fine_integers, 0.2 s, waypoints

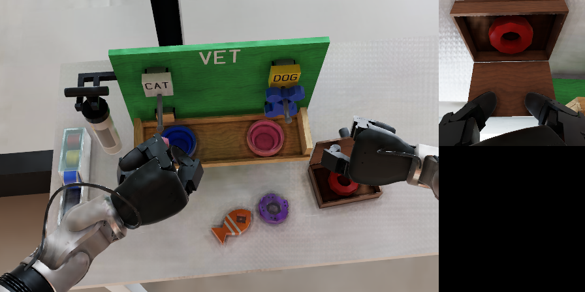R 361 -190 86, 64 6 -76, -8 100 1, 33, tips -12 62 129, -13 103 126, -47 42 59. L 335 113 180, 92 -1 -40, -2 -100 -2, 32, tips 7 64 125, 9 104 132, 45 42 55. Camera 51 56 776, 43 -4 -90, -10 -100 0
36067,-19024,8568,-885,24375,484,3301,-1222,6195,12878,-1313,10328,12629,-4749,4207,5920,33491,11347,17957,-26186,469,-17225,3235,738,6369,12487,861,10434,13187,4510,4180,5550

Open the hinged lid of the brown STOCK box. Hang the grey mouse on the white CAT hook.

36068,-19042,8574,-885,24375,484,3957,-1213,6252,12869,-1308,10310,12626,-4747,4208,5908,34188,11191,18391,-26043,399,-17368,1303,754,6310,12496,879,10516,13206,4509,4180,5547
